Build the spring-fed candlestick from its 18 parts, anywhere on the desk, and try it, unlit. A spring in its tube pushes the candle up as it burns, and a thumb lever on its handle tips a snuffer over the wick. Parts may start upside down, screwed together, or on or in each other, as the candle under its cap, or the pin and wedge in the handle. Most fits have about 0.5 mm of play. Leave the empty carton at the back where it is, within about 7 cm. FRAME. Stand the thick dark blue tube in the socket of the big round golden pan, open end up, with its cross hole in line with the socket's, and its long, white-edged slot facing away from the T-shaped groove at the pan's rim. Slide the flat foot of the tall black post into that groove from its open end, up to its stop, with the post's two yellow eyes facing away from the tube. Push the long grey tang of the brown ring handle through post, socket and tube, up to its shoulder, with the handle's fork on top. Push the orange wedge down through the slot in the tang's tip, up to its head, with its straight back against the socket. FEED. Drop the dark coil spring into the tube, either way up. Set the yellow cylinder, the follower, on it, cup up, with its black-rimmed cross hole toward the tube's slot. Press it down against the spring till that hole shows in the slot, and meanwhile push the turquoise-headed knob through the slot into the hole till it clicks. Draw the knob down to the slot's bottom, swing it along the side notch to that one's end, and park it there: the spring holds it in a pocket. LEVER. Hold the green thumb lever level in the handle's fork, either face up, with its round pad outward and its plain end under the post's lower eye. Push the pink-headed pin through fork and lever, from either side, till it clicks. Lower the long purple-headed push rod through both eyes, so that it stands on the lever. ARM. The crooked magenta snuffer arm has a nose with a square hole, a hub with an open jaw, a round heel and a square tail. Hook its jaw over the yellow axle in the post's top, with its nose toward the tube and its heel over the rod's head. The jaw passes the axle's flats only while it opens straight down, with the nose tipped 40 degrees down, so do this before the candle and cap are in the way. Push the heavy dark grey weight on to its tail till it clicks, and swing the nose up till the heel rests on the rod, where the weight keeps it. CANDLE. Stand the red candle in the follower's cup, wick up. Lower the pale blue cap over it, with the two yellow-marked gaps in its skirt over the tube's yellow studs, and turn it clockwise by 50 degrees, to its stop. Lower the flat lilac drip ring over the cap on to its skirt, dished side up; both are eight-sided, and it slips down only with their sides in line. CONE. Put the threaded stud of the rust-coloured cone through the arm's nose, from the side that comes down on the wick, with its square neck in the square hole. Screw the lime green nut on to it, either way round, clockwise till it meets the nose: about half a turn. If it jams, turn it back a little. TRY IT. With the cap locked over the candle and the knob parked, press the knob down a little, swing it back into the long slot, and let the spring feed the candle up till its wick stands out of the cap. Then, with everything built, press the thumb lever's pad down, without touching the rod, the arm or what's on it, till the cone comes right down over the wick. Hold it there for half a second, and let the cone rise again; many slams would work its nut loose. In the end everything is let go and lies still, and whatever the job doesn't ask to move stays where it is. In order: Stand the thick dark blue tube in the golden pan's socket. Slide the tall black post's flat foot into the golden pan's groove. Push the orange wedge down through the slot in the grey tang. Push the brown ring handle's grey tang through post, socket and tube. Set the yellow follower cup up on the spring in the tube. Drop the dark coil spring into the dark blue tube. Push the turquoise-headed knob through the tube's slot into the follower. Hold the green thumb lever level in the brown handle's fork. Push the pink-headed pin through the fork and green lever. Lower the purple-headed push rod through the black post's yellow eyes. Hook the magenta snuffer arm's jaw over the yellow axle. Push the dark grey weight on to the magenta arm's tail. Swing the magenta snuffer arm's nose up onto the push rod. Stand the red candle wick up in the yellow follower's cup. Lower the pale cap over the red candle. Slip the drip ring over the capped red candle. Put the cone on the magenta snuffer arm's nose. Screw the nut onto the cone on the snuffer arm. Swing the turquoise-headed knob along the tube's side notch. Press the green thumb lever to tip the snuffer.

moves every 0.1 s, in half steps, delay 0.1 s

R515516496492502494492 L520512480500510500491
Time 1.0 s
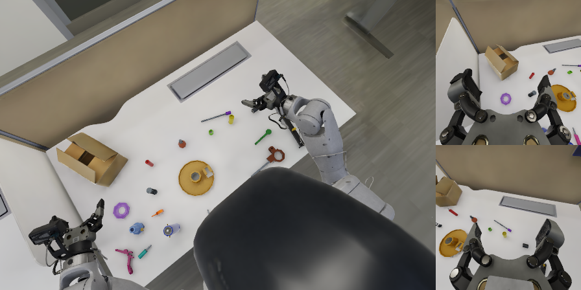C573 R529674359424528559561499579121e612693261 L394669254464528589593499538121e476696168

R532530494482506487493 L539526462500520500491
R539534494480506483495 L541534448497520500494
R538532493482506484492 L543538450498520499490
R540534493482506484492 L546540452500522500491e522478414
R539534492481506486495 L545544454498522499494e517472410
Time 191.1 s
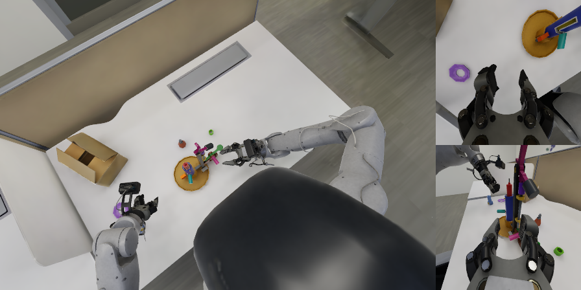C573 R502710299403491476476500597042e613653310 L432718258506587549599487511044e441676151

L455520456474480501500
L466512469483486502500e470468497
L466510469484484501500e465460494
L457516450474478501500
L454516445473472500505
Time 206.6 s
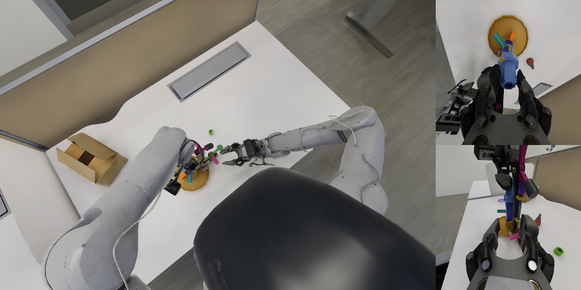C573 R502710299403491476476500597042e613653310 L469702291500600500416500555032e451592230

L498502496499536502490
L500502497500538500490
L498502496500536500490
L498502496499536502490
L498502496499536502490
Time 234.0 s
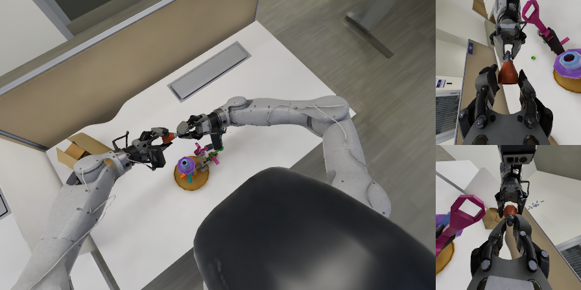C573 R464673311414480454484423562014e588651318 L458674311572535560515576437040e418615203

hold
R500500500498500499514
R500500500498500499514
R500500500501500498512
hold
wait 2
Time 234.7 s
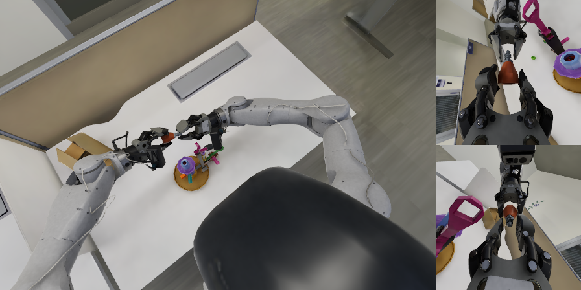C573 R464673311413481454484423562027e589651318 L458674311572535560515576437040e418615203

hold
R518506509
R531508516
R525508516
R520508513
R522508511
R522508514
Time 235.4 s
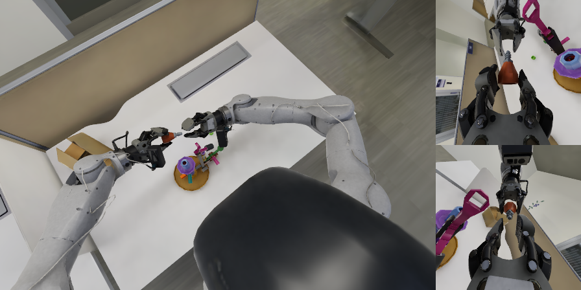C573 R470674314414481453484423562027e592651318 L458674311572535560515576437040e418615203

R519506512
R516506509
R514506508
R514506508
R514506508
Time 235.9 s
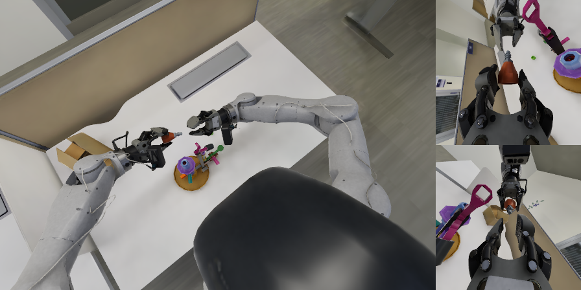C573 R474674316414481453484423562027e594650317 L458674311572535560515576437040e418615203

R508506506
R503504502
hold
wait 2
R512514504512492494500 L514504475500488493490
R523526510526486489500 L528508453502476487490
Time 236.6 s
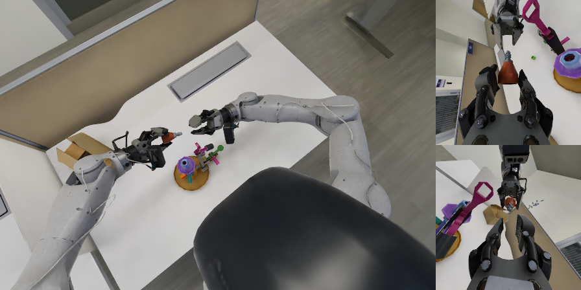C573 R476677316415484451480422559027e594649318 L458674310570534564519577439040e417615200

R523526520531484488500 L540512437502474481490
R521526518531482488500 L542512434503476480490
R517528518533482490500 L543514437502476481490
R515528516533482490500 L541516438500476480490e490536430
R514528515533482490505 L544510461499482484490e494534458
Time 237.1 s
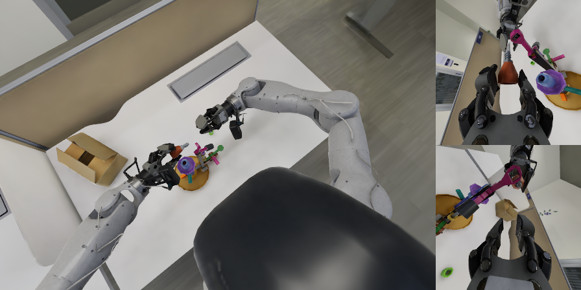C573 R483685320424510436464412530027e590645319 L467676296556521580544574449040e413618184

R512526517532482491505 L548504483500488490490
R512526517533480492500 L534498495501494496490
R511530516533480492500 L516502495
R509530514533480492500 L504502498
R509530514532480491500
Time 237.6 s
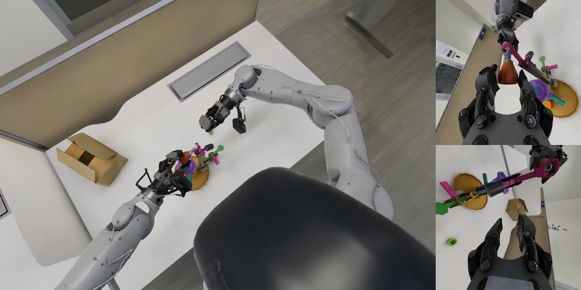C573 R487694323437536431454411496031e584641321 L473676294552519583550572452040e412622180

R508528516530480493500
R506530515532480494500
R506532515532478494505
R505532514532478494505
R504532515532478494500
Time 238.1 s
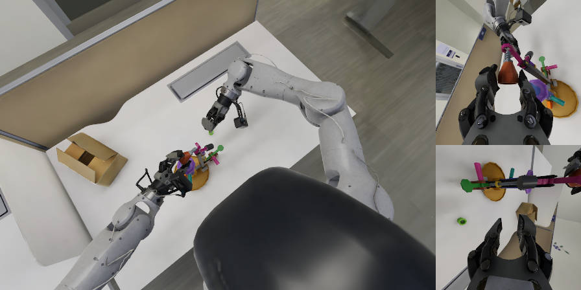C573 R490704327454559434452420463035e576637321 L473676294552519583550572452040e412622180

R504532515532478494500
R502532514532478494500
R502532514530476493500
R500532513529476494500
R499534514531478496500
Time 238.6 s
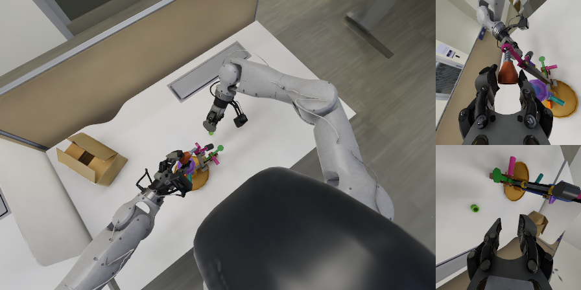C573 R492713332470579446458438433036e570634321 L473676294552519583550572452040e412622180

R500534513530476493505
R500534510530474493505
R496534512529476494500
R499536512528476493500
R498536513530474493500
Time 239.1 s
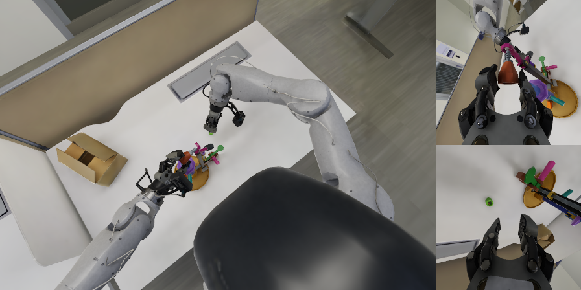C573 R493723337485592465471462412040e564632320 L473676294552519583550572452040e412622180

R496536512530474493500
R496536509529474492500
R494538511529476492500
R493538510526476492500
R494536508523480492500
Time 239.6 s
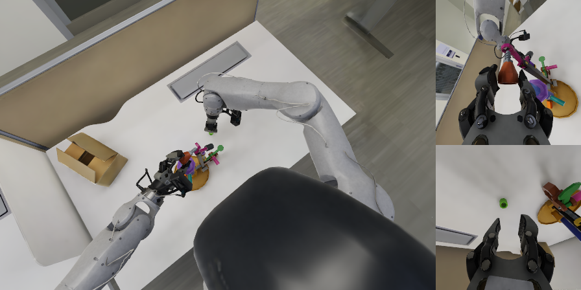C573 R493733341497599489490489401040e558630318 L473676294552519583550572452040e412622180

R495528504516486495500e465488486
R497524498507490498505e468488489
R498516503505494496505
R498516503504496498500
R497516500
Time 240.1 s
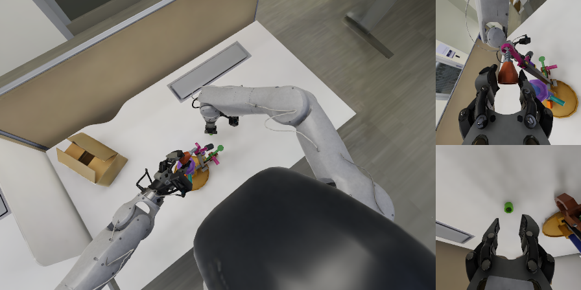C573 R492739342500600497497497400044e552630316 L473676294552519583550572452040e412622180

R498516499503498500500
R497516500e477494490
R497516498503496500500e474494488
R499508504504496498500
R496500502
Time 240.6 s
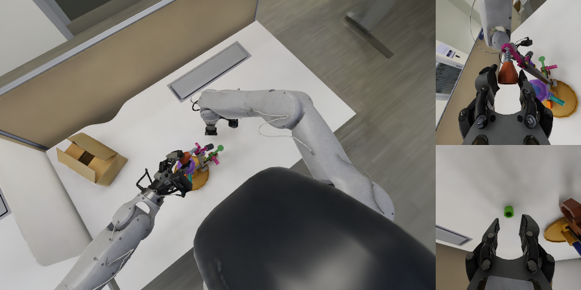C573 R493743342500600499498499400044e549630314 L473676294552519583550572452040e412622180

hold
hold
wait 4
L502500501501504498490
L503502502501506496490
L504502505
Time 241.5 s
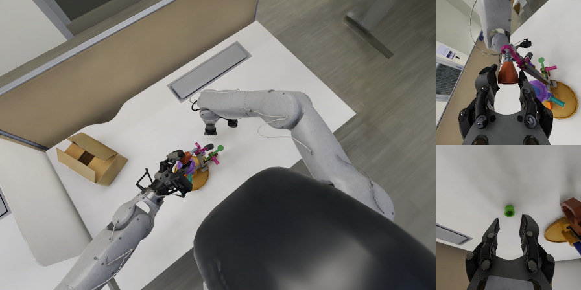C573 R492742342500600500499500400044e548630314 L473676294554518582550571451040e412622180

L510500507
L511498508
L511496508
L513496510
L513496510
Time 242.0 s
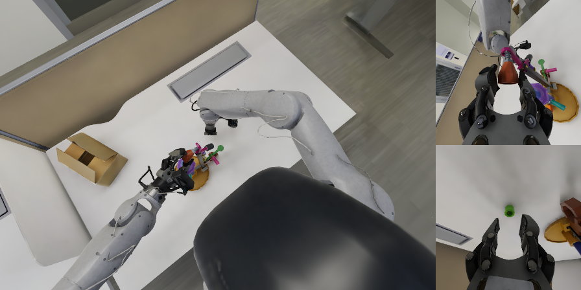C573 R492742342500600499499500400044e548630314 L476676296554518582551571451040e412623183

L514496508
L500500500
L500500500
hold
hold
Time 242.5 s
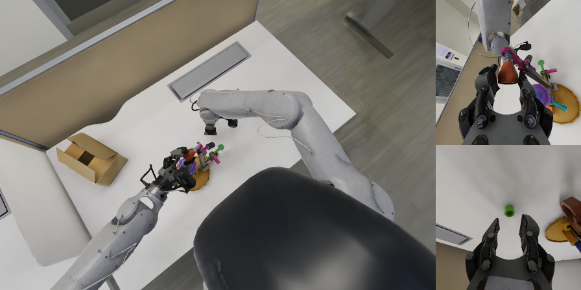C573 R492742342500600499499500400044e548630314 L477676296555518582551571451040e413623184

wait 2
L500498500500494500490
L498498499499490502490
L506498499498494499490
L509498504
L512496507
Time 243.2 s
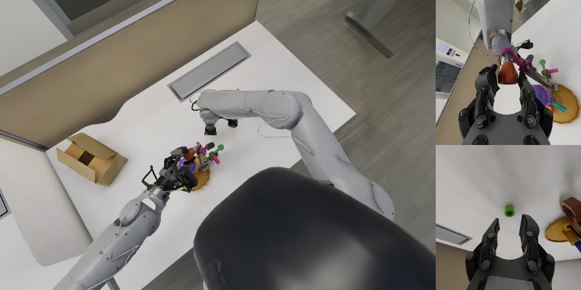C573 R492742342500600499499500400044e548630314 L477676297551518584553571453040e413623184

L514498508
L513498510
L511498508
L508498509
L511498508
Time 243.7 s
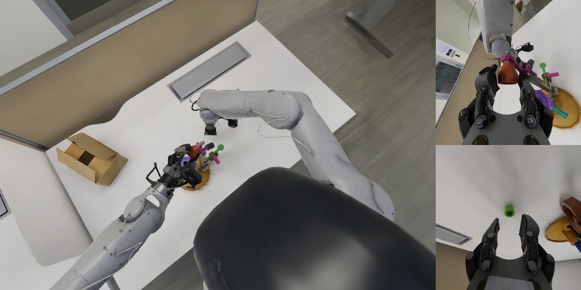C573 R492742342500600499499499400044e548630314 L480675299551518584553571453040e413623187

L508500506
L503500502
hold
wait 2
R500514500
R500526500
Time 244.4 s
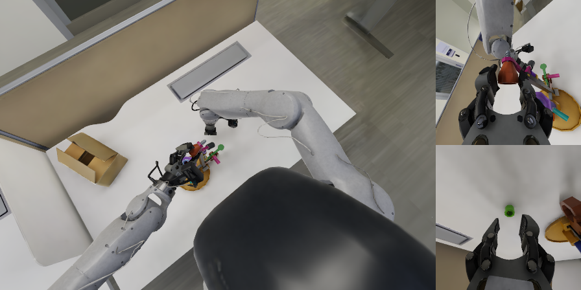C573 R492743343500600500498500400044e548631314 L481675300551518584553571453040e413623188

R500530497
R500524500
R500520500
R500518500e483508490
R500516500e481506488
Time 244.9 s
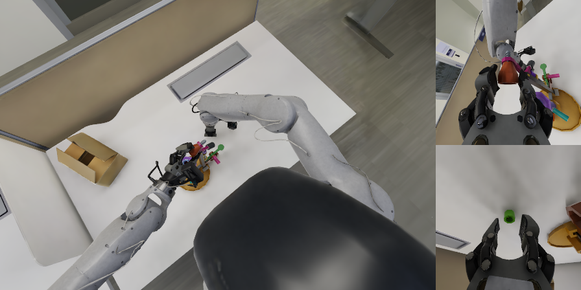C573 R492749342500600499498499400044e546635313 L481675300551518584553571453040e413623188

R500512503
R500510503
R500510500
R500506500501500498463
R500502500501500498463
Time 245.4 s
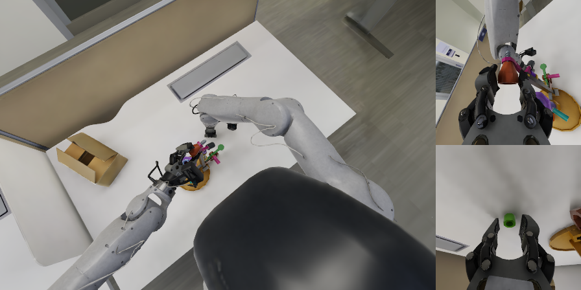C573 R492751342501600500499500400033e544636312 L481675300551518584553571453040e413623188

R500502500501500498475
R502502501500500500484
R502502501500500500485
R502502501500500500484
hold
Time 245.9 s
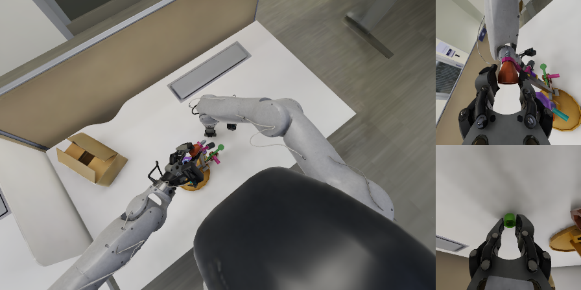C573 R492751342501600500499500400024e544635312 L481675300551518584553571453040e413623188

hold
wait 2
R501464496498500503490
R502428491495502506490
R500408490488502516490
R500412483481502526490
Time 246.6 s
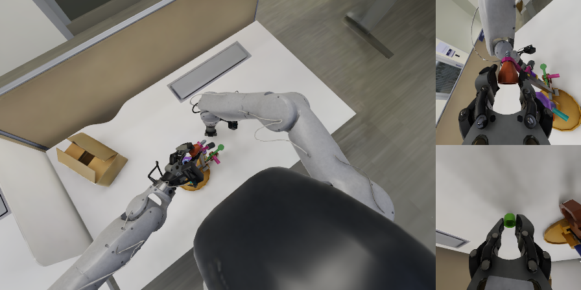C573 R492741340496600495499495400024e550628314 L481675300551518584553571453040e413623188

R502418477476504529490
R503420472474504531490
R502420474474504531490
R503422472474504531490
R502422474474504531490
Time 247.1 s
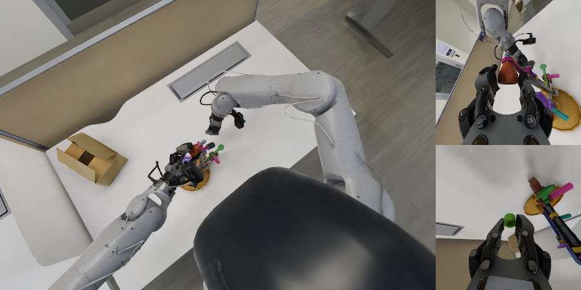C573 R492722332470592473501472404024e568618319 L481675300551518584553571453040e413623188

R504422471473504532490
R503422472475504534490e585502504
R503422472474504531490
R502420471473504532490
R503422472474504531490
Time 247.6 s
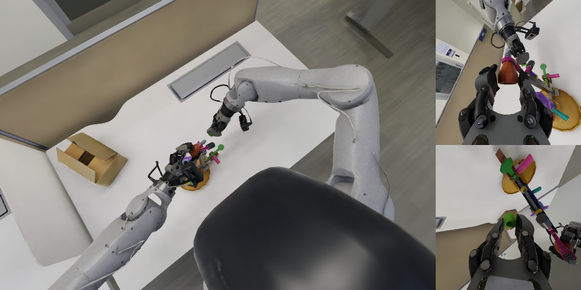C573 R493703323447571454510451413024e587617320 L481675300551518584553571453040e413623188

R504424471474504531490
R503424472474504531490e566528492
R504422471474504531490e564536491
R506424472473504532490
R507426470473504532490
